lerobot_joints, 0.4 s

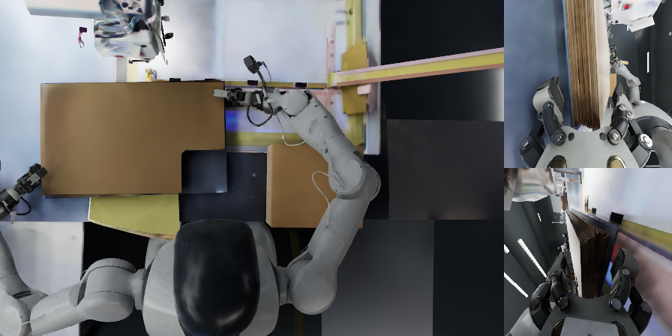R joints -164 64 130 -68 97 -29 40, 525 -18 60, 17 93 -32, 4 -33 -94, 86. L joints 122 -37 -125 -72 -53 -31 -81, 291 502 58, 66 -72 -22, -3 -32 95, 87. Camera 270 -10 1417, 2 -8 -100, 0 -100 8
{"right_j1.pos": -163.5, "right_j2.pos": 63.9, "right_j3.pos": 129.5, "right_j4.pos": -68.4, "right_j5.pos": 97.2, "right_j6.pos": -28.9, "right_j7.pos": 39.8, "right_grip.pos": 72, "left_j1.pos": 121.6, "left_j2.pos": -36.9, "left_j3.pos": -125.3, "left_j4.pos": -71.9, "left_j5.pos": -53.1, "left_j6.pos": -30.5, "left_j7.pos": -80.7, "left_grip.pos": 72}

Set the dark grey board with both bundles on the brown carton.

{"right_j1.pos": -162.9, "right_j2.pos": 67.1, "right_j3.pos": 126.4, "right_j4.pos": -66.9, "right_j5.pos": 101.0, "right_j6.pos": -30.7, "right_j7.pos": 40.6, "right_grip.pos": 66, "left_j1.pos": 122.7, "left_j2.pos": -33.8, "left_j3.pos": -122.4, "left_j4.pos": -72.0, "left_j5.pos": -55.1, "left_j6.pos": -31.6, "left_j7.pos": -79.5, "left_grip.pos": 66}
